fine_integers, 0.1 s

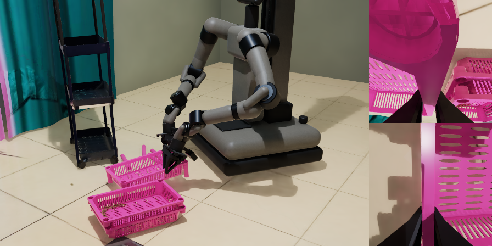R 368 25 98, 2 34 -94, 98 15 8, 12. L 443 179 99, 46 8 -89, -17 99 0, 13. Camera 938 1688 881, -33 -88 -34, -93 36 0
36771,2490,9786,-18763,-22237,-4113,1170,44328,17928,9927,-2239,26516,516,1320

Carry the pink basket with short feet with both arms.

32853,2702,9461,-18871,-22074,-4043,0,40835,17989,9516,-1966,26564,510,0
